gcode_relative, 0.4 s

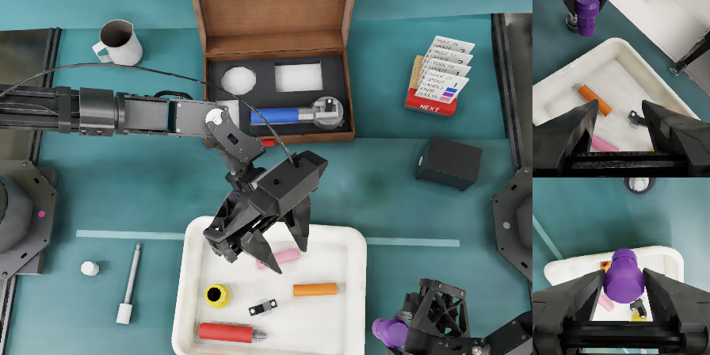R -171 -176 123, 15 17 -98, -95 30 -9, 37. L -74 -26 177, -66 -46 -60, -68 70 22, 41. Camera -159 -11 792, 30 3 -95, 2 -100 -2

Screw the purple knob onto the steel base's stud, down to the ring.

T1 G91 G1 X-13.3 Y-28.1 Z-3.9 A-7.9 B2.8 C27.4 S0.0
